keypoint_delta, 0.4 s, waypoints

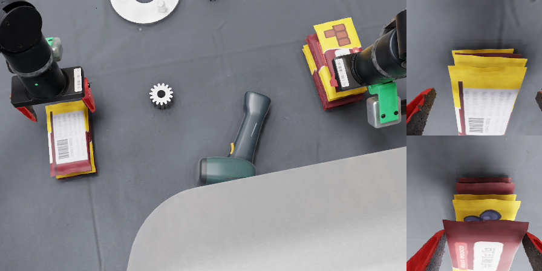R 249 692 308, -4 98 21, -97 1 -24, 66. L -237 725 254, 3 98 -18, 99 0 16, 92. Camera 785, 0 96 28, 100 0 0

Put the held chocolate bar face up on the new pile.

R498520497462500486541500506 L500509500505499500496500498
